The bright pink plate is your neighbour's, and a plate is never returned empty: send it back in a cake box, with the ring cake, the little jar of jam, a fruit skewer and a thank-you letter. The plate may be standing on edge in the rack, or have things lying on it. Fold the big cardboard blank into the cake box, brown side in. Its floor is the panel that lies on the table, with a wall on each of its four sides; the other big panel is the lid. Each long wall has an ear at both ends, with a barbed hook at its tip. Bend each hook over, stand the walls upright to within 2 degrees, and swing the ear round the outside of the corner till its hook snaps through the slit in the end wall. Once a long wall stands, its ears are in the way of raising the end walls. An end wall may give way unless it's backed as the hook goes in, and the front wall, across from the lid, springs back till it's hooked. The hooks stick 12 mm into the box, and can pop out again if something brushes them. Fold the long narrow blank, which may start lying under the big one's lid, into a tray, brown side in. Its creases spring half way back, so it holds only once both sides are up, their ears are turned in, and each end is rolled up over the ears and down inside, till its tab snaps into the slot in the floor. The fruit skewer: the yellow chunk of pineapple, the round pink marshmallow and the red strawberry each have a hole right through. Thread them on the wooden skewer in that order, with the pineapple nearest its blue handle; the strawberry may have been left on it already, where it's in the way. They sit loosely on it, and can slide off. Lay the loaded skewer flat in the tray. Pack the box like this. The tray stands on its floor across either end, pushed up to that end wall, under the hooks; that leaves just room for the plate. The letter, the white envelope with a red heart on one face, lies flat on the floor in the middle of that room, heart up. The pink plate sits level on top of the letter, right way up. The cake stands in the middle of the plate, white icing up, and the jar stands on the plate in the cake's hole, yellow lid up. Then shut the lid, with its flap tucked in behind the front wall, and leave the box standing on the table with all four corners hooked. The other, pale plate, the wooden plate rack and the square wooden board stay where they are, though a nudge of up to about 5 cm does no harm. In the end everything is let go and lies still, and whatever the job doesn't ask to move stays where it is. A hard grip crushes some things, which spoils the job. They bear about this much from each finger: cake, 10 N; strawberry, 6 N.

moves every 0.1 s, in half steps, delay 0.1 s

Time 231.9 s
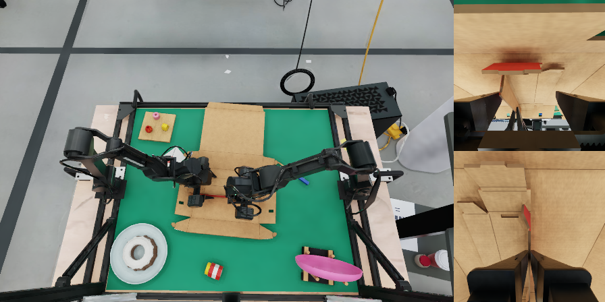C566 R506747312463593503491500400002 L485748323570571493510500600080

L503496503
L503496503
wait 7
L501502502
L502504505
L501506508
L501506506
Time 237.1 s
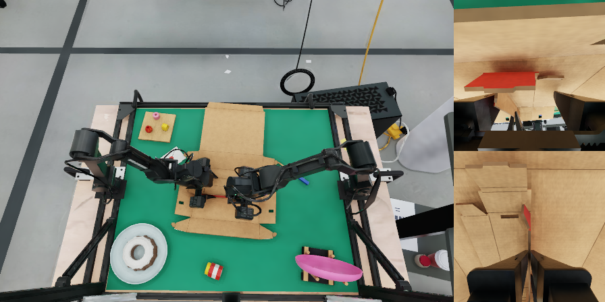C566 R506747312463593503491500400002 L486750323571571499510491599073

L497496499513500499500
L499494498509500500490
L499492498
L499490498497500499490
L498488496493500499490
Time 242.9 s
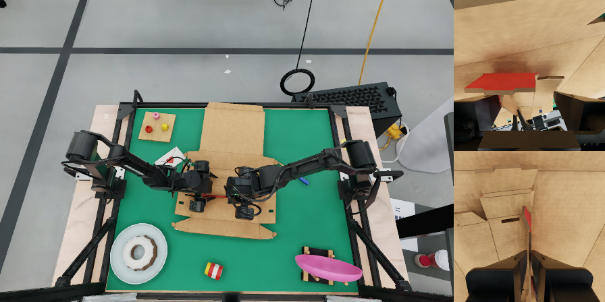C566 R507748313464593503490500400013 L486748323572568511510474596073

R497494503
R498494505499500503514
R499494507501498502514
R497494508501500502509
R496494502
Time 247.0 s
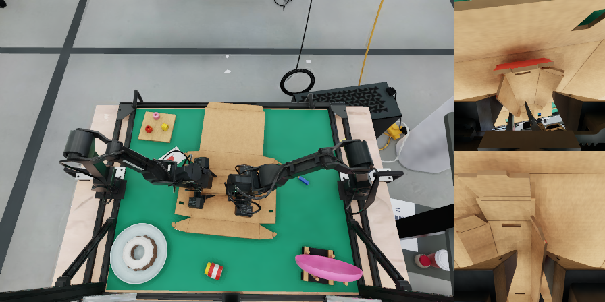C566 R506751315462592504490500401028 L485748325569572500511490599074

R504504498 L507486506478500499506
R504504498 L504490500493500499500
R504504498 L505498498
R504506500 L505502498
R504506498 L505504498
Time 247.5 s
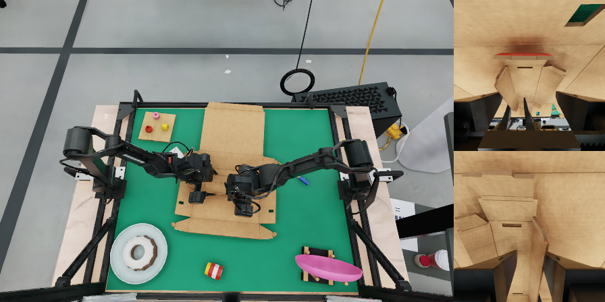C566 R506751315462592504490500401028 L486747325569572493511499599080

R502506499 L504504500
R502504499 L504506498
L504506498
R502504499 L504506498
R502504499 L503506497
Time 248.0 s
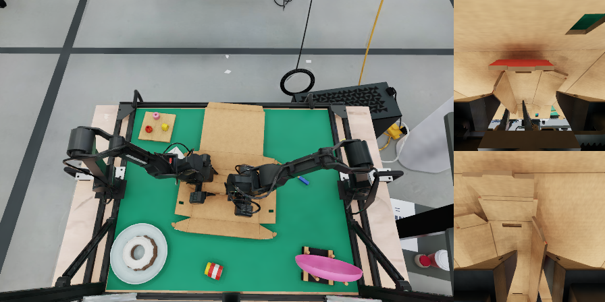C566 R506751315462592504490500401028 L486749326570571494510498599081

R504504498 L504506498
L503506497
R504504498 L501508497
R503504501 L503506497
R502504499 L503504497
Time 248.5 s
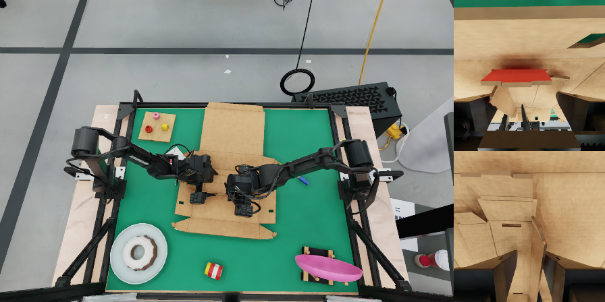C566 R506751315462592504490500401028 L486751326570571494510498600081

R502504499 L503502497
L503500497
R502504499 L503500497
R502504499
R502504499
R502504499
R502504499
R502504499
R502504499 L501500502500502500494
R502504499 L501500508500502500494
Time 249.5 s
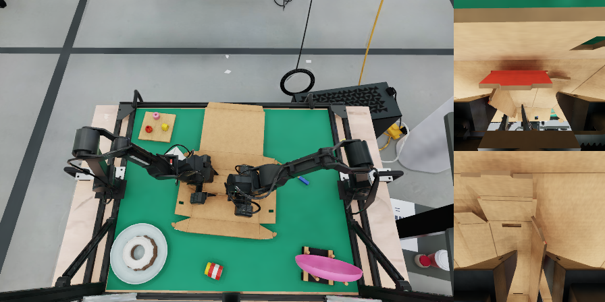C566 R506751315462592504490500401028 L487751326570571494510499600080

L501498506500502500488
R502504499 L501500502500500500491
R502504499 L502500499500500500494
L502500499500500500495
R502504499 L502498499499500498495
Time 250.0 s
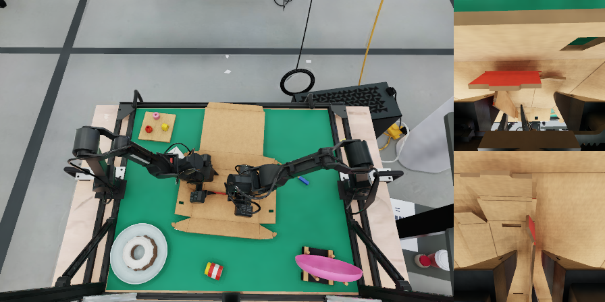C566 R506751315462592504490500401028 L487751327570571493511499599073

L502498499499500498495
L501498497506500499505
L501496497513500499500
R502504499 L501494497514500498500
R504504498 L501494497516500497500
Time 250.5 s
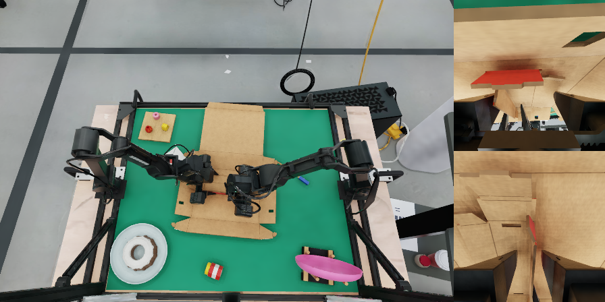C566 R506751315462592504490500401028 L487750327571571498510493599073

R504504498 L501492497513500499490
R503504501 L501490497508500499490
R503504501 L500490496
R504504498 L500488496499500498490
R504504498 L501486493491500500490
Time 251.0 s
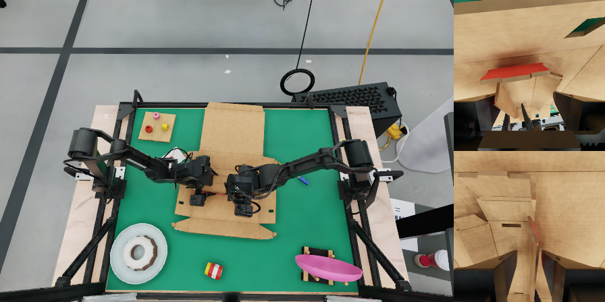C566 R505750315461592504490500401028 L486749326571571503510485598070

R504506500 L501484493487500499490
R504506500 L503486492485502500482
R504508500 L503490492485502500483
R506510499 L505492491487500499480
R504510500 L503496488490500498481
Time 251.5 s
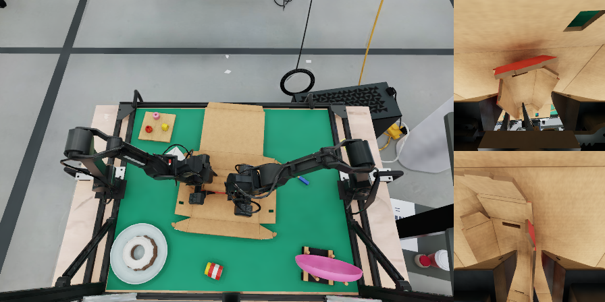C566 R505749315461592504490500401028 L486748326569572497510495599066

R506512499 L503496488494502496481
R506512499 L502496490
R507514501 L503496492
R507514501 L503496492
R507514501 L503496492
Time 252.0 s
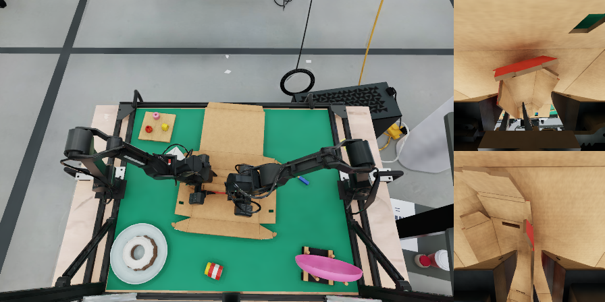C566 R505749315460592504490500401028 L486748325570571496509497600066

R508514499 L503496492
R506512499 L503496492
R506512499 L503496492
R506512499 L503496492
R506512499 L504498494
R504512500 L505502496
R506512499 L505504496
R506512499 L503504497497502499514
R504512500 L502506499
R504512500 L504504498
R504504498 L505498502499500498491
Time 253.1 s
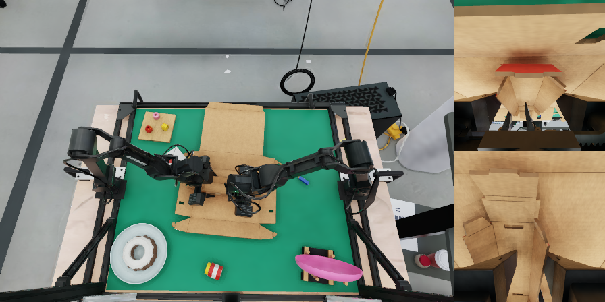C566 R506751315462592504490500401028 L486750325569572493510499599078

R503504501 L504496500501500497490
R503504501 L504494500501500497494
R503504501 L504494498
R502504499 L505494498
R502504499 L504496498
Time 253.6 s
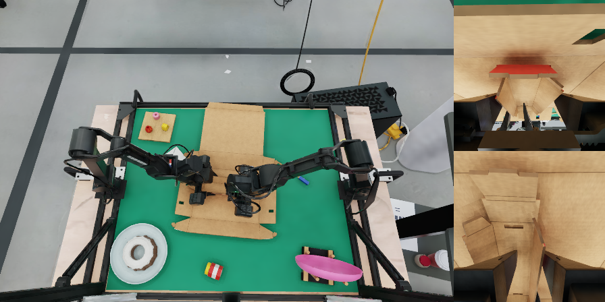C566 R506751315462592504490500401028 L486750325569572494510499599071

R502504499
R502504499
R503504501
R504504498
R504504498
R503504501
R503504501
R503504501 L498498501500500500494
R502504499 L499496498500500500494
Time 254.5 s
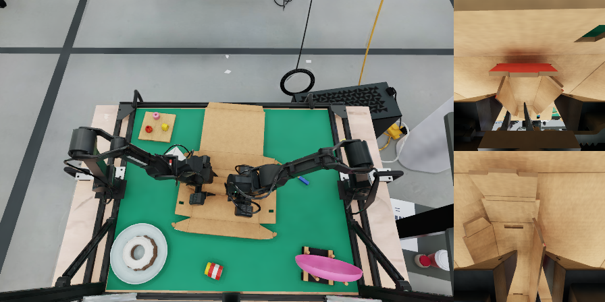C566 R506751315462592504490500401028 L486749325570571494510499599069

R502504499 L498496496498500501490
R502504499 L498496496498500501493
R502504499 L499496498500500500489
R502504499 L498498496500500500492
R502504499 L499500498500500500489
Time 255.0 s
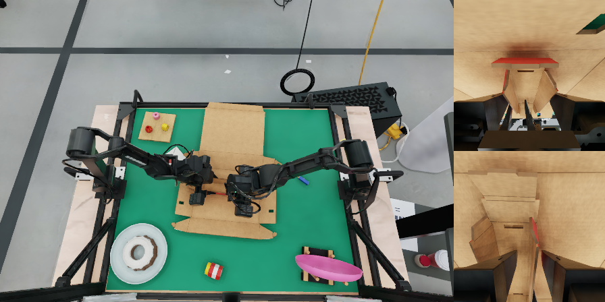C566 R506751315462592504490500401028 L486748324570571493511499599054

R502504499 L498502496500500500493
R502504499 L497506499501500502495
R502504499 L498508501
R502504499 L499510503
R502504499 L498512501
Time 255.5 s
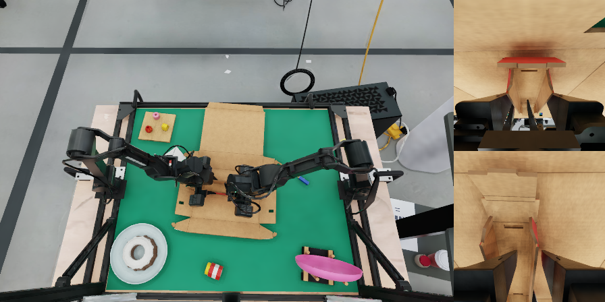C566 R506751315462592504490500401028 L487749323570571493512499599048

L496514502
R502504499 L496514502
R504504498 L496514502
R503504501 L496514502
R503504501 L495510502499498503493
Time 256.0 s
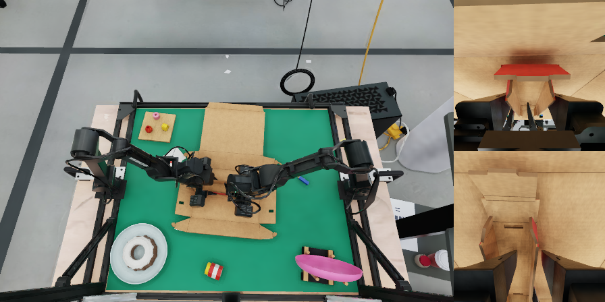C566 R506751315462592504490500401028 L487750323571570492512499599048

R503504501 L495506502499498503493
R502504499 L495506502501500502494
R502504499 L495506502
R502504499 L495506502
R504504498 L496506502
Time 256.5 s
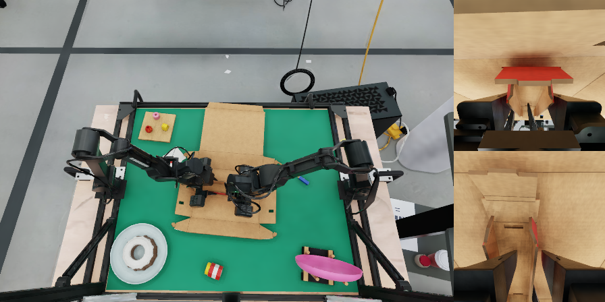C566 R506751315462592504490500401028 L487751323571570492512499599045

R502504499 L496504502501498502506
R503504501 L496504502
R503504501 L498504501
R504504498 L496504502
L496504502
R503504501 L496504502
R503504501 L496504502
R503504501 L498504501
R504504498499500498484 L496504502
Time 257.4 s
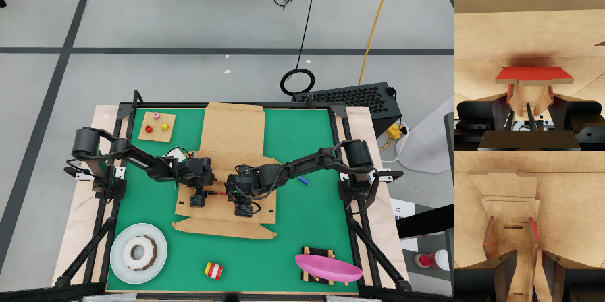C566 R506751315462592504490500401028 L487751323571570493511499599045

R502504499499500498484 L496504502
R502504499500500500489 L496504502
R504504498
R504504498 L498504501
R504504498 L496504502
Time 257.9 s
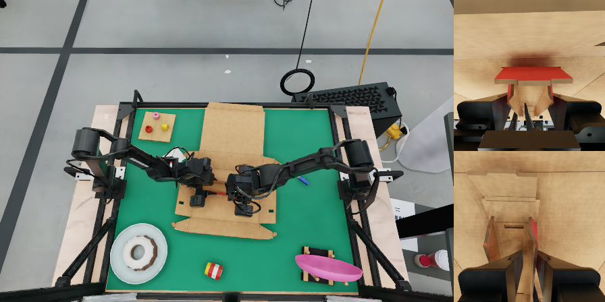C566 R506751315461592504490500401013 L487751323571570493511499599045

R502504499 L496504502
R504476498499498492507 L496504502
R506446499499500487507
R507444501497500484515 L498504501
R507454501497500484511 L496504502
R515472504499500483516 L496504502
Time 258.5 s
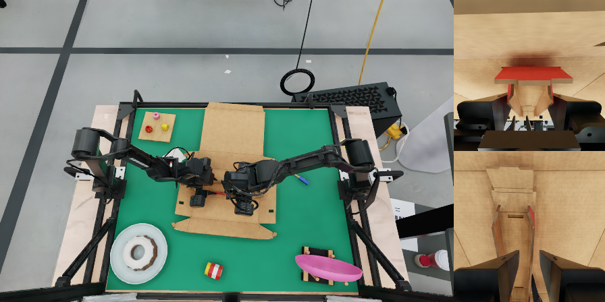C566 R508743315473596502490500401028 L487751323571570493511499599045

R522482505499500483510 L498504501
R527490506498500486518
R527494507498500486513
R525496506499500487508 L496504502
R525496506499500487508 L496504502
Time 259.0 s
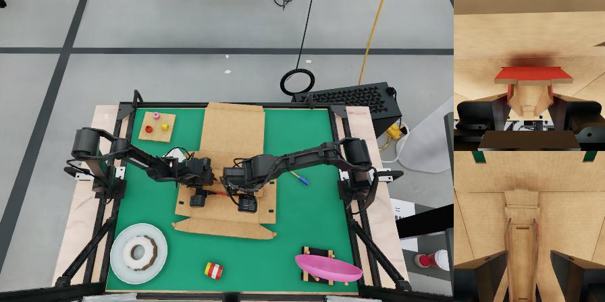C566 R514741317487599501489500401050 L487751323571570493511499599045

R527498506498500486507 L498504501
R527498507498500486500 L497504499
R527498506498500486500
R514498502499500492500 L498504501
R512502501 L498504501
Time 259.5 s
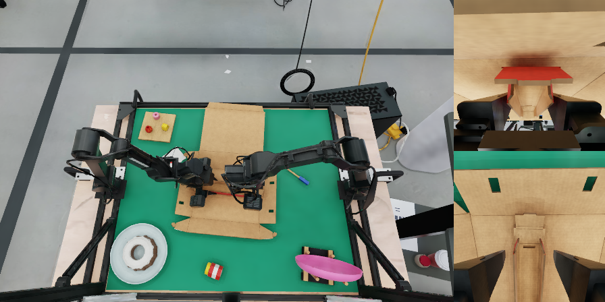C566 R521741318499600500489500401057 L487751323571570493511499599045

R512506503499500498500
R515506504
R508508503
R503512501 L496504502
R500512500
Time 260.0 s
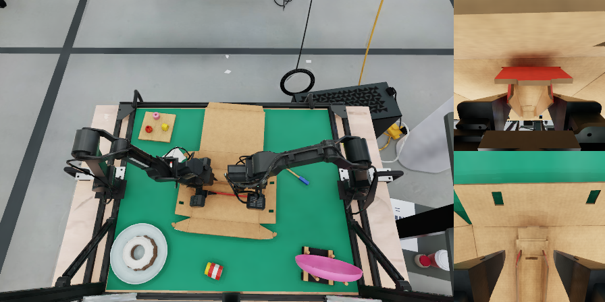C566 R523743318500600499489499401057 L487751323571570493511499599045

R500512500 L498504501
R500510500
R498510501 L496504502
R498508501 L496504502
R498506501 L496504502
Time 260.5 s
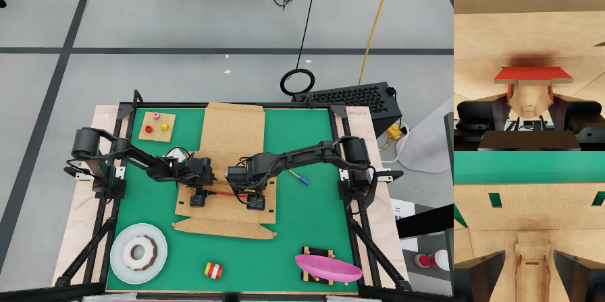C566 R524746319500600499489499401057 L487751323571570493511499599045

R499506498
R497506499 L497504499
R497504499
R498500501500500500493 L498504501
R500498500500500500493 L497504499
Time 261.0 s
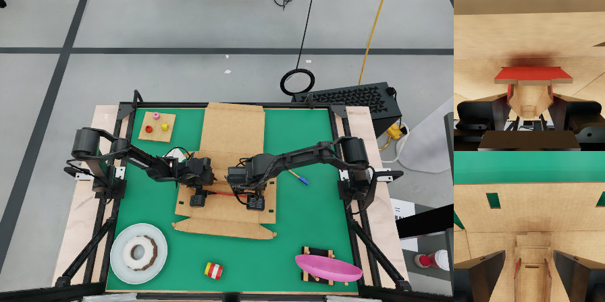C566 R524748319500600499489499401055 L487751323571570493511499599045

R497496499501500502495 L496504502
L496504500
L497504499
L498504501
R498498501500500500491
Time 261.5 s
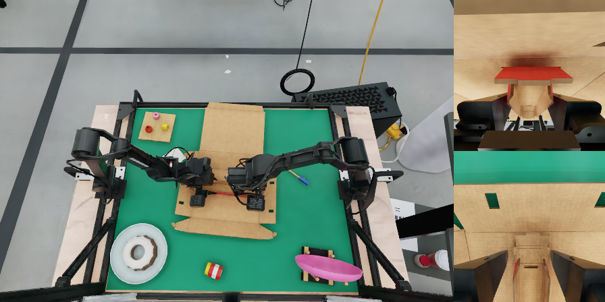C566 R524748318500600499489499401050 L487751323571570493511499599045

R497498499500500500492
R500500500500500500495 L496504502
L498502501
L497504499
L498504501
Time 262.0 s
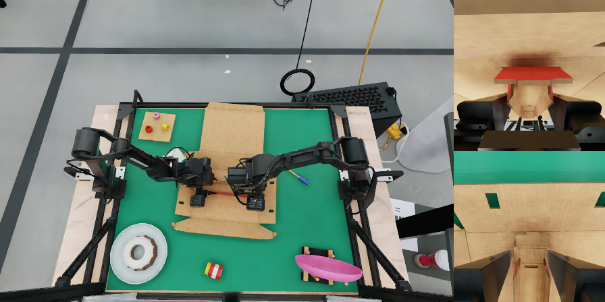C566 R524748318500600499489499401042 L487751323571570493511499599045

R500500500500500500486 L498504501
R500500500500500500486
R500500500500500500492
hold
hold
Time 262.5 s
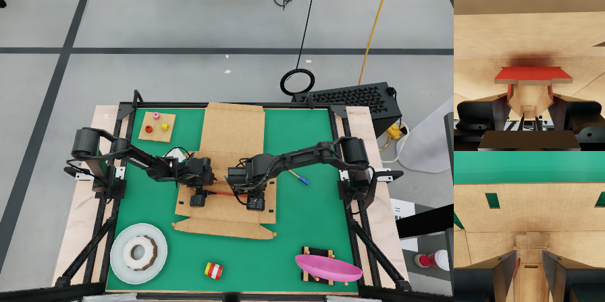C566 R524748318500600499489499401029 L487751323571570493511499599045

hold
R498500501500500500491 L496504502
R498500501500500500491 L498502501
R494500501500500500486 L497504499
R494500501500500500491 L497504499
R494500501500500500491 L498504501
R492500501
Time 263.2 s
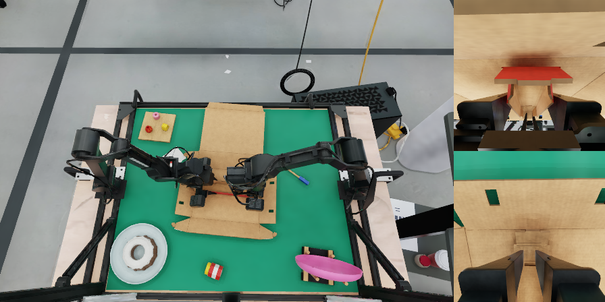C566 R523747318500600499489499401011 L487751323571570493511499599045

R490500502
R490500502
R494500501 L496504502
L496504502
L497504499
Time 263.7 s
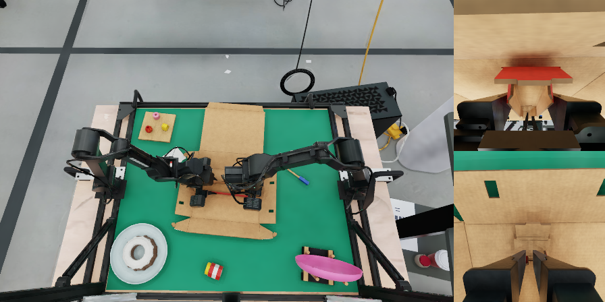C566 R521747319500600499489499401007 L487751323571570493511499599045

L497504499
L498504501
hold
hold
L496504502
L498502501
L497504499
L497504499
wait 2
R508498499 L497504499
R515496500 L497504499
R514470498500504500500
R510446498498508501500 L498504501
R506452499496522506500 L498504501
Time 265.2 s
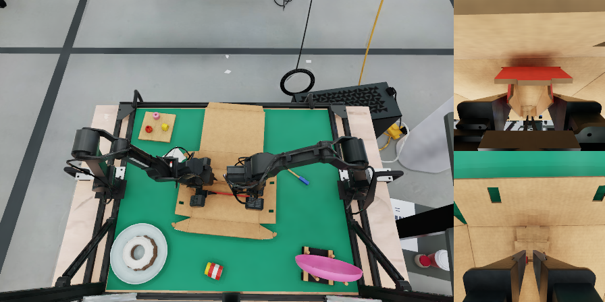C566 R523742318500600499487499401007 L487751323571570493511499599045

R510476498494532507500 L497504499
R513492499494538507500 L498502501
R514494498492538508500
R516496497492538508500 L498504501
R518498496492538508500 L497504499
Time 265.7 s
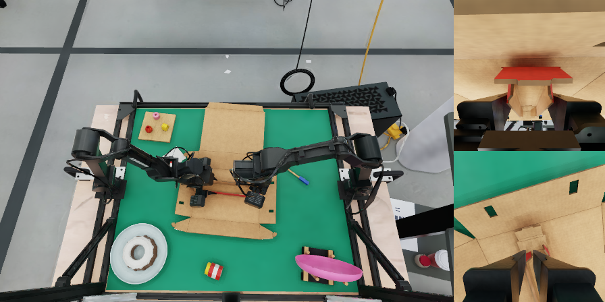C566 R526738318493600496458493410007 L487751323571570493511499599045

R517498499494536507500 L497504499
R516500497494536507500 L496504500
R516500497492538508500 L497504499
R516500497492538508500 L498504501
R516500497492538508500 L497504499
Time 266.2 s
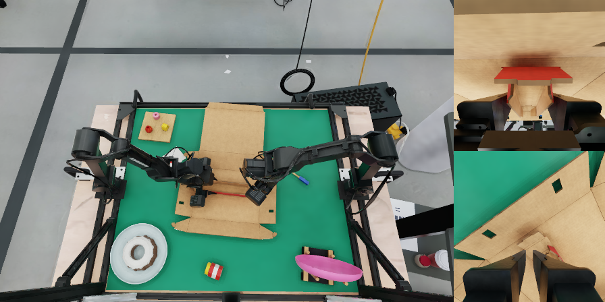C566 R530738318485599495432486428007 L487751323571570493511499599045

R517500499492538508500 L496504502
R517500499494538507500 L497504499
R516500497494536507500 L497504499
R516500497494536507500
R517500499492538508500
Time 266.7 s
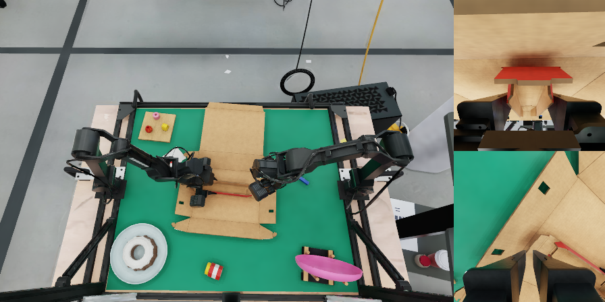C566 R534737317477597496414478454007 L487751323571570493511499599045

R515504500492538508500
R514508498492538508500
R511512500494538507492
R509516500494538507492
R503516501492538508500
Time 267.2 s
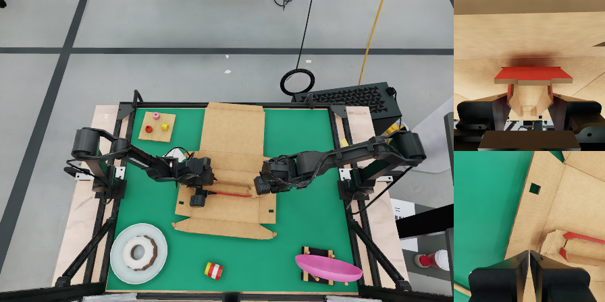C566 R537739317471596500405471486000 L487751323571570493511499599045

R498518501492538508500 L497504499
R494522501496526506500
R492526501497516503500 L496504500
R494528501499510503500 L498504501
R494526501498510501500
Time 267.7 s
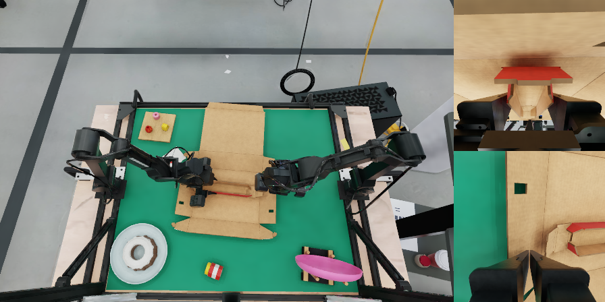C566 R536745317467594503406467507000 L487751323571570493511499599045

R496518502498506501500 L497504499
R492508501 L498502501
R486506502
R487504501 L496504500
R487502501 L497504499
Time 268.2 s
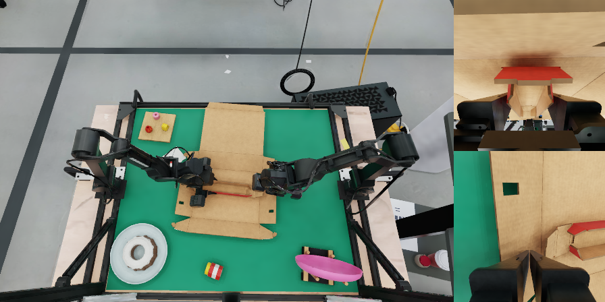C566 R534748318466594504406466510000 L487751323571570493511499599045

R487504501
R486502502
R489500500 L497504499
R491500500 L497504499
R491500500
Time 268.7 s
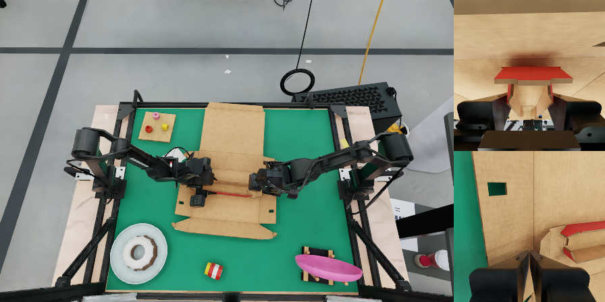C566 R531748318466594504406466510000 L487751323571570493511499599045

R490498502 L498504501
R490498502 L498504501
R492500501
R491500500
R489498500
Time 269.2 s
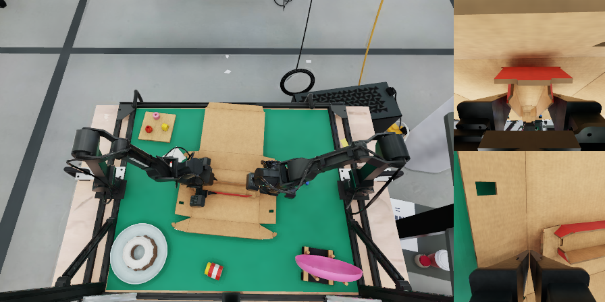C566 R529748318466594504406466510000 L487751323571570493511499599045

R492500501
R494498501
R494498501501500497500
R492496501500500496500
R491496500
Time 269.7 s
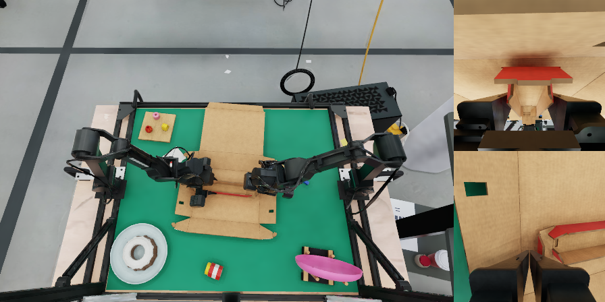C566 R527748319468595504406468510000 L487751323571570493511499599045

R491498500500500496500
R496500500
L497504499
L498502501
L496504500
